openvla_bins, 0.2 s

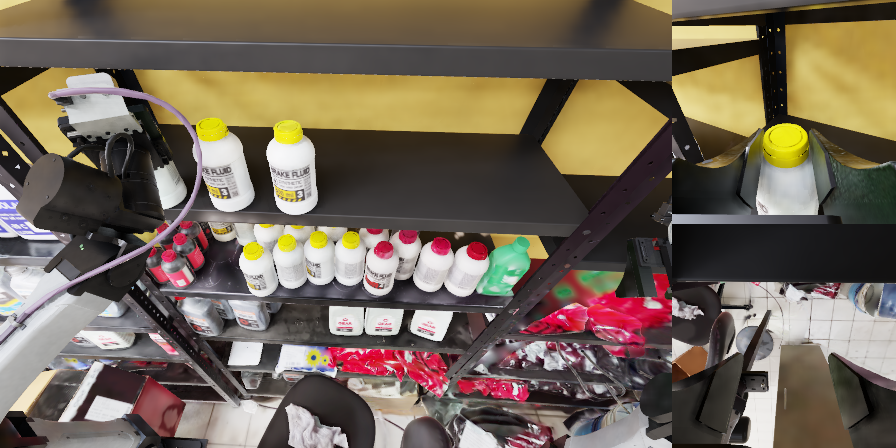R 587 127 574, 1 26 96, 100 4 -2, 87. L -324 -154 470, -38 -87 32, 91 -29 30, 46. Camera 703, 0 -68 -74

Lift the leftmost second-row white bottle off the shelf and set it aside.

128 128 128 128 128 128 255 128 128 128 128 128 128 3
